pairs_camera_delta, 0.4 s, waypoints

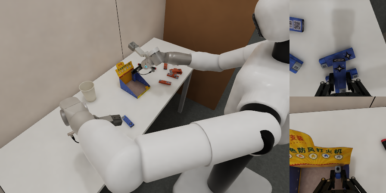R -71 -159 1050, -51 18 84, 64 -57 51, 13. L -226 235 740, 1 67 74, 48 65 -60, 25. Camera 750, -1 -67 -74

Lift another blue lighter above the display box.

R: position x=+1 y=-3 z=-5 rotation rx=+0.0 ry=+0.1 rz=-0.1 grip=+14 | L: position x=+27 y=-56 z=+1 rotation rx=+2.8 ry=+1.9 rz=+10.2 grip=-25
